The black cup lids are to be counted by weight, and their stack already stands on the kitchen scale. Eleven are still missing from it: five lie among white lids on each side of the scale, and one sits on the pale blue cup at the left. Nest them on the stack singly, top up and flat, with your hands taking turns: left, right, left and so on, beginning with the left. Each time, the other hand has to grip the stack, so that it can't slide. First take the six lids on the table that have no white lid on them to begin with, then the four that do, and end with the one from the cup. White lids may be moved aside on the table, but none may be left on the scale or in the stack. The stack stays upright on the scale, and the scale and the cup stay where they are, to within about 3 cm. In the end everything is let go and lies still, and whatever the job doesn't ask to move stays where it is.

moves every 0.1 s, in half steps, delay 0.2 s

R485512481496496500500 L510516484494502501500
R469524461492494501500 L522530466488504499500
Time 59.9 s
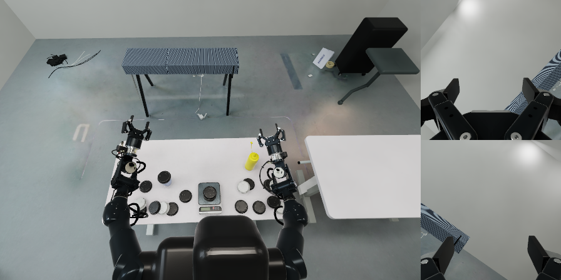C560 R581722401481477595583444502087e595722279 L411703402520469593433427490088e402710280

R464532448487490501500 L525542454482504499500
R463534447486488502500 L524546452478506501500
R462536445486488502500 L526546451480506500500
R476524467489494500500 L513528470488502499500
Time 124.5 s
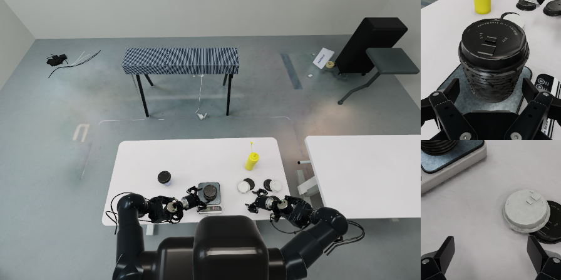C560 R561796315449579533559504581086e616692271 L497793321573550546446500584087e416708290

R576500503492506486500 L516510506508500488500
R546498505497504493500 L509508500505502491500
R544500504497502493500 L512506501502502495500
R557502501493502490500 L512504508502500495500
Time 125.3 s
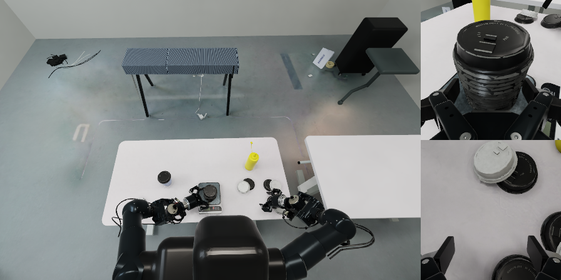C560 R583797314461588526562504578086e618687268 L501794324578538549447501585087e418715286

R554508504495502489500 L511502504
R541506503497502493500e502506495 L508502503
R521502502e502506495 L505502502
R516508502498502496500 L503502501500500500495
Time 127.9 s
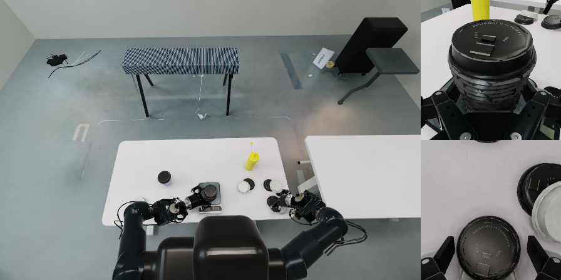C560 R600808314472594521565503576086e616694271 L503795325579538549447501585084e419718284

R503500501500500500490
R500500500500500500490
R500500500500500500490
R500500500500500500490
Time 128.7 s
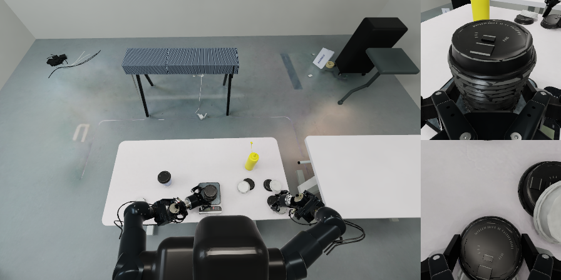C560 R600808314471594521565503576074e616694271 L503795325579538549447501585084e419718284

R499468503500500500505
R501446502
R504432500
R504456500
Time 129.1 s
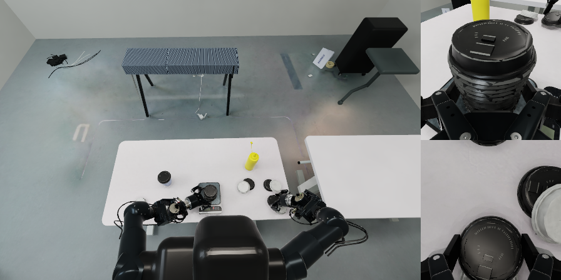C560 R599804314471594521565503576074e617692270 L503795325579538549447501585084e419718284

R503484503
hold
R504498498
R504500498
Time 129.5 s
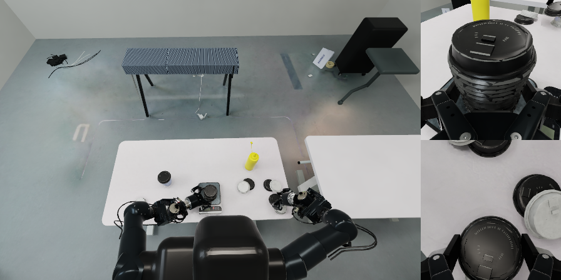C560 R600797314471593521565503576074e619685267 L503795325579538549447501585084e419718284

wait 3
R481486502
R460474503501498502500
R432456509504496505500
R420446512505496506500
R410440514506494508500
R409440512507494506500
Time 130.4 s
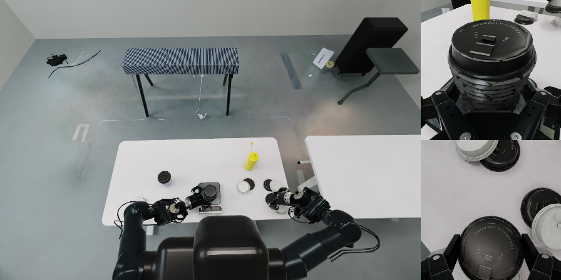C560 R591792314470593521564503577074e619683266 L503795325579538549447501585084e419718284

R406438511507494506500
R406438511506494508500
R417448511505496506500
R427458509504496505500
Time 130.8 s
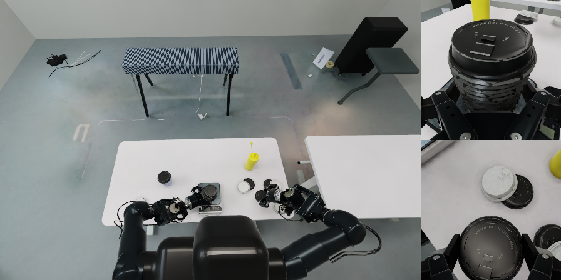C560 R571778316465591523561503579074e619678266 L503795325579538549447501585084e419718284

R431464507502494505500
R429474508504494505500
R426482507504494505500
R425486503502494505500
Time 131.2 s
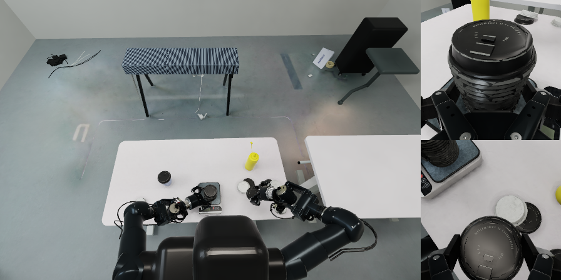C560 R557772318462589525559503581074e617678269 L503795325579538549447501585084e419718284

R425488505502496505500
R421492505502496505500
R423496504503494503500
R423498504503494503500
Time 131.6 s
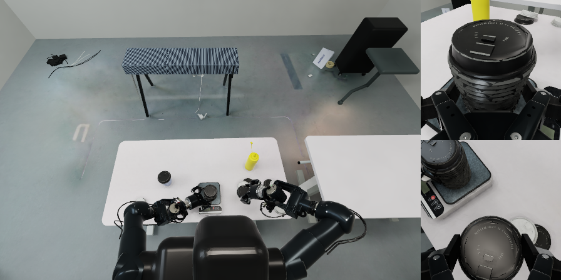C560 R543769320458587526557503582074e613680276 L503795325579538549447501585084e419718284

R422500502502494505500
R425502503502496505500e454504545
R425502505502496505500e450504545
R424502506503494503500
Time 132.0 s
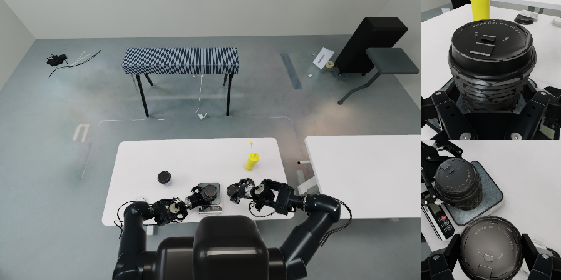C560 R530769320456586526555503583074e607683283 L503795325579538549447501585084e419718284

R426502507502496504500
R423502504502496505500
R424506506504496505500
R426506502502496505500
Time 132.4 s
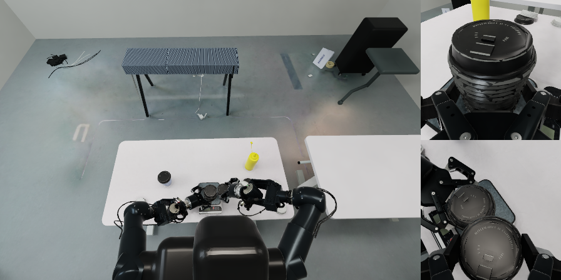C560 R514770322453584527553503585074e596685292 L503795325579538549447501585084e419718284

R437510502
R448512501502496504500e454508521
R457512502e461504515
R474508501
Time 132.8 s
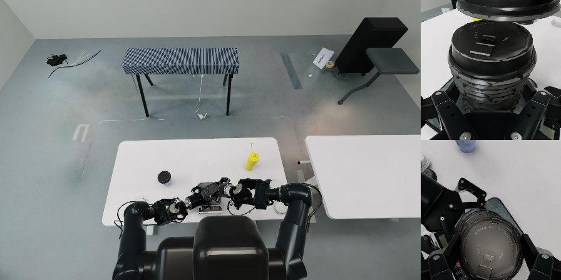C560 R502772323450582527551503586074e587689296 L503795325579538549447501585084e419718284

R488512499
R496518500
R497520499
R497518497
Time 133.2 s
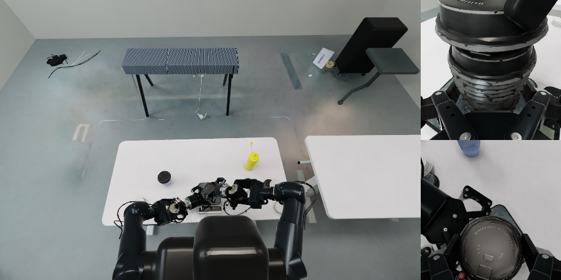C560 R499774323449582527550502586074e583690298 L503795325579538549447501585084e419718284

R497516497
R497516497
R497516497
R497512497
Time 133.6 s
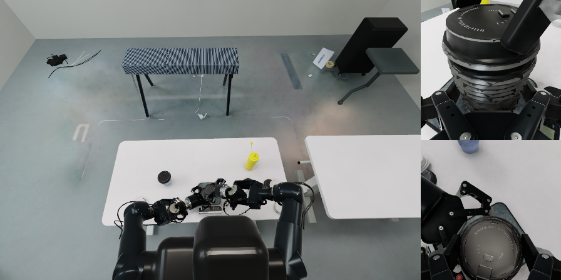C560 R499778323449582527550502586074e583692298 L503795325579538549447501585084e419718284

R497506497501500502514
R497502499501500502514
R499502498500500500510
hold
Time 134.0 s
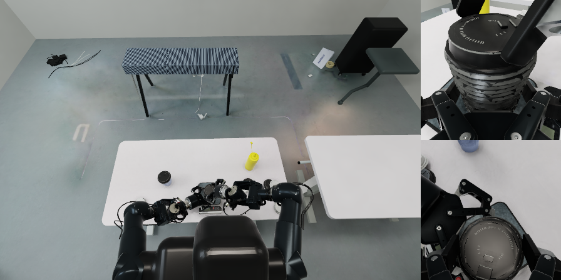C560 R499779323449581528550502586085e582694298 L503795325579538549447501585084e419718284

hold
hold
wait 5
R514496492502500505500 L500500500498500501514
R528492483504500509500 L500500500498500501505
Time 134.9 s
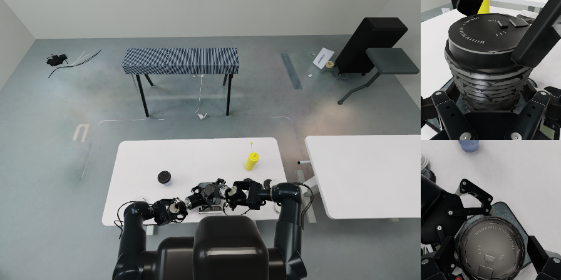C560 R499780323449581528550502586087e583694298 L503795325579538549447501585084e419718284

R540498482506500513500 L478494486
R536500484509500516500 L461484472497500499500
R530514484507502515500 L439488471493498503500
R520524491506502513500 L435486477492496506500
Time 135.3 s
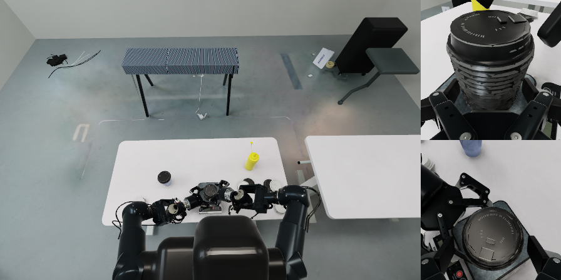C560 R504778320441575531549502587087e590695295 L499795322578540548447502585087e415716284

R515528493506500513500 L432488480490496507500
R512530497506500513500 L433490482490498507500
R510532498505502511500 L430494486490496507500
R508534499505502511500 L428496486490496507500e451472478
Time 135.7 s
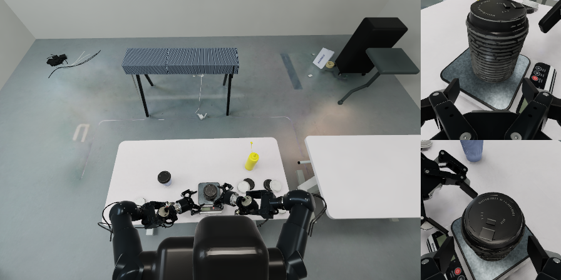C560 R506782319435568535549502587087e595699291 L487794318575546547445504583087e406710283

R503522497503500507500 L455496492493498503500e465482481
R504522498504500509500 L453498493493496503500
R498524501508500512500 L443498486491498504500
R502536499507500510500 L428498486490496507500
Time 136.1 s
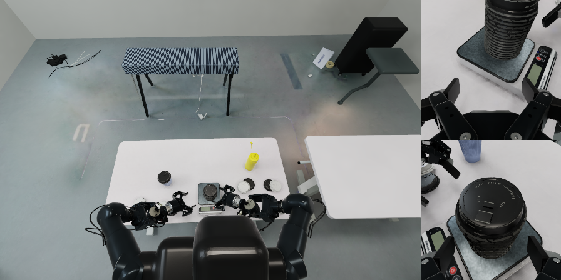C560 R507788319430560538549503587087e595706289 L474794315572553545443508582087e397704279

R499522498503500507500 L454496495494496505500
R498520501503500507500 L455496492493498503500
R491520504505500511500 L444496488491498504500
R491526504506500513500 L427500489490496507500
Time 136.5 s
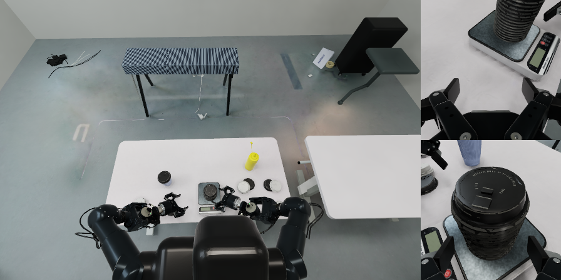C560 R507793319426553541549502587087e594712286 L462794312569558543441511580087e392699276

R494516501503500507500 L455496494493498503500
R489510505502500505500 L454500495494498505500
R481502511506500508500 L443502491492498506500
R477504512506500508500 L428504491490496507500
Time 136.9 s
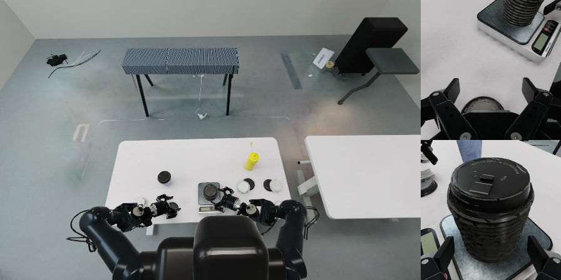C560 R505796320423548542549503587087e592717285 L452794310566563540439513578087e388696274

R485504507 L453500497495496504500
R487500506 L459504497495498504500e488494483
R488500508 L459506492493498503500
R486500508 L455508494494496505500
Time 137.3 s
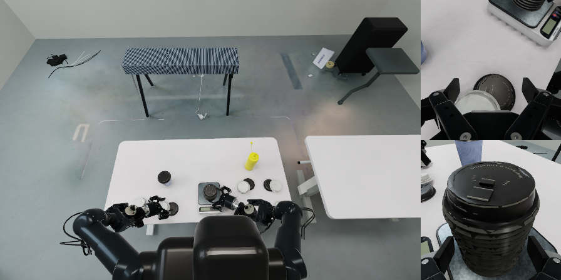C560 R502797322421544543549503587087e589720284 L440796308563569537437515577087e385692271

R490500507 L467506495
R492500506 L474504496496500502500
R495500504501498502495 L483508497
R499500503501500502495 L491512500498500501500
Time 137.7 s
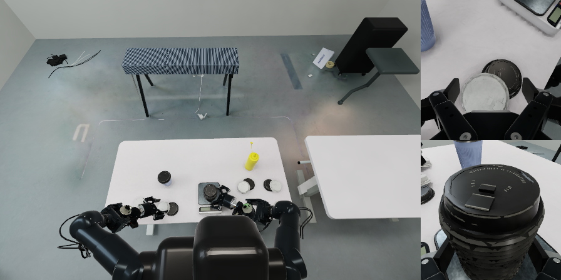C560 R500798323421544543549503587087e587721285 L432797307560572536436516575087e384692269

R501500502500500500490 L497512499
R500500500500500500490 L502512499497500499500
R500500500500500500495 L500510500
R500500500500500500495 L502510499
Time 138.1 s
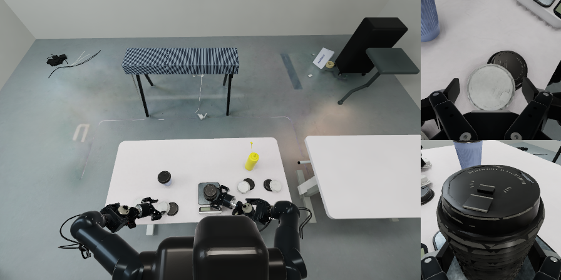C560 R500798323421543543549503587083e587721285 L429800307559573535435516574087e384693269

R500500500500500500495 L503508501
R500500500500500500505 L507502501
L509498500
L510498502
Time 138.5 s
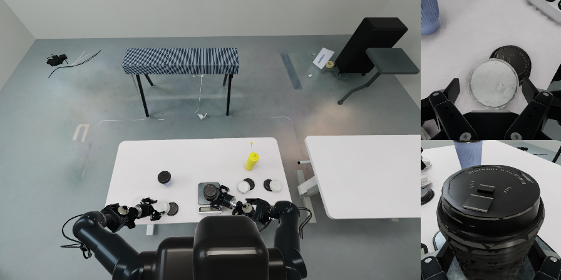C560 R500798323421543543549503587083e587721285 L427802307558574535435517574087e385695269

L510498502
L510496502
L507498501
L504498500
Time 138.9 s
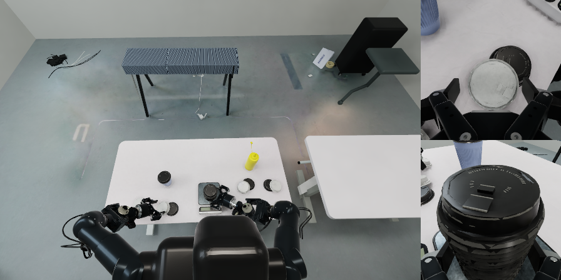C560 R500798323421543543549503587083e587721285 L428802307559573535435517574087e385695269

hold
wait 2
L506512504498500501500
L510524507
L511526504
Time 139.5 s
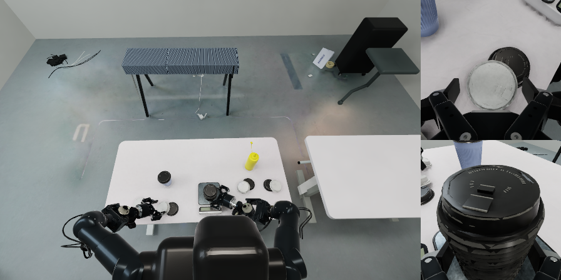C560 R500798323421543543549503587083e587721285 L429802307559573535435517574087e386696270

L509524500
L504514500498500501495
L502506499498500501495
L499502498500500500490
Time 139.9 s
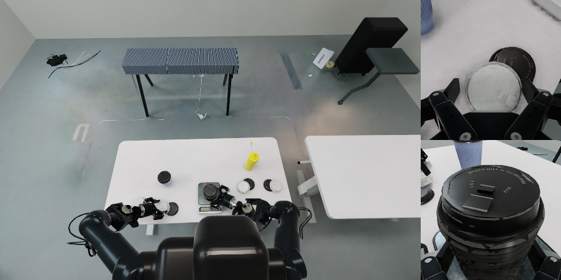C560 R500798323421543543549503587083e587721285 L431806308559573534435518574086e387699271

L498502501500500500490
L497502499500500500490
L497502499501500502490
L497502499499500503495
